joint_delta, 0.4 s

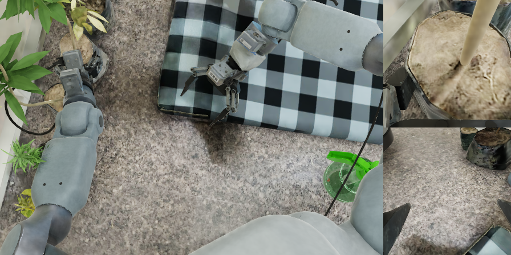R joints -16 43 -52 60 37 30 -68, 379 -146 191, -22 82 -53, 96 26 0, 99. L joints 27 -82 30 -38 -49 3 -13, 690 41 82, 79 -20 -58, -25 -97 0, 75. Camera 115 4 1329, 20 -10 -97, -47 -88 0

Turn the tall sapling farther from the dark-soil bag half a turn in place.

R500500500500500500500501 L504518497453498525480460
